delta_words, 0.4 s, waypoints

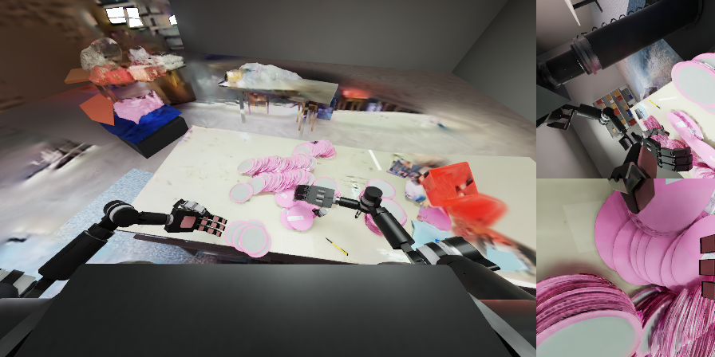R 275 846 491, -60 74 -31, -30 15 94, 101, tips -32 88 165, 25 193 213, 21 220 190, 22 240 160. L -278 691 317, 80 -6 60, -37 -83 41, 117, tips -31 -93 163, 54 -218 211, 49 -243 185, 45 -260 152. Base. Camera 932, 0 76 65, 100 0 0

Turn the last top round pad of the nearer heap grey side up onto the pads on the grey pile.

R right 7 down 1 away 2 tipright 1 close 1t500500500i500500500m500500500r500500500 L close 1t500500500i500500500m500500500r500500500 B500500500
